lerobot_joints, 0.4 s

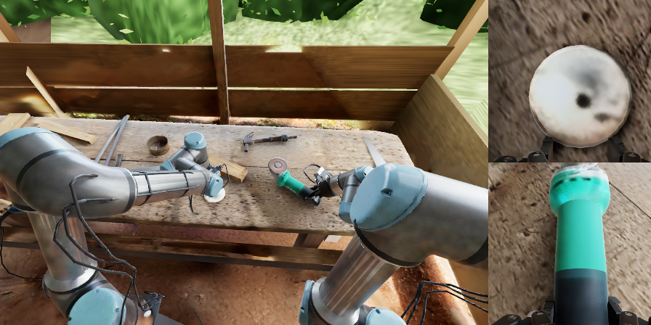R joints 69 -76 134 -156 -61 106, 506 -267 28, 28 41 -87, 82 -57 0, 52. L joints 59 -68 113 -135 -90 -88, 529 199 9, -1 0 -100, -84 54 1, 56. Camera -47 -17 890, 64 4 -77, 6 -100 0
{"right_j1.pos": 69.4, "right_j2.pos": -76.3, "right_j3.pos": 133.9, "right_j4.pos": -155.5, "right_j5.pos": -61.1, "right_j6.pos": 106.5, "right_grip.pos": 60, "left_j1.pos": 59.3, "left_j2.pos": -67.6, "left_j3.pos": 112.9, "left_j4.pos": -135.2, "left_j5.pos": -90.0, "left_j6.pos": -88.2, "left_grip.pos": 64}

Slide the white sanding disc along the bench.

{"right_j1.pos": 69.4, "right_j2.pos": -76.3, "right_j3.pos": 133.9, "right_j4.pos": -155.5, "right_j5.pos": -61.1, "right_j6.pos": 106.5, "right_grip.pos": 14, "left_j1.pos": 57.0, "left_j2.pos": -68.4, "left_j3.pos": 114.0, "left_j4.pos": -135.7, "left_j5.pos": -90.0, "left_j6.pos": -90.5, "left_grip.pos": 64}
